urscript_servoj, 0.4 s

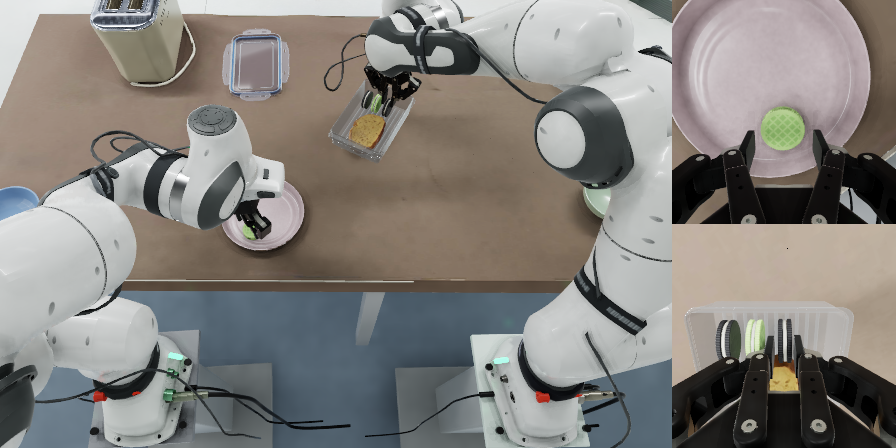R joints 10 26 17 -98 -7 123 58, 596 -119 51, 0 0 -100, -47 -88 0, 20. L joints -10 -32 -38 -162 -27 133 25, 263 186 39, 0 0 -100, -72 -69 0, 56. Camera -167 9 911, 45 0 -89, 1 -100 1
servoj([0.1676, 0.4574, 0.2885, -1.7146, -0.1256, 2.1551, 1.0140]) # right
rq_move(196) # right
servoj([-0.1687, -0.5652, -0.6629, -2.8263, -0.4694, 2.3138, 0.4421]) # left
rq_move(93) # left

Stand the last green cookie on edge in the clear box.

servoj([0.1604, 0.3996, 0.2988, -1.7115, -0.1148, 2.1146, 1.0000]) # right
rq_move(195) # right
servoj([-0.1419, -0.5147, -0.7095, -2.8414, -0.4802, 2.3835, 0.4087]) # left
rq_move(92) # left
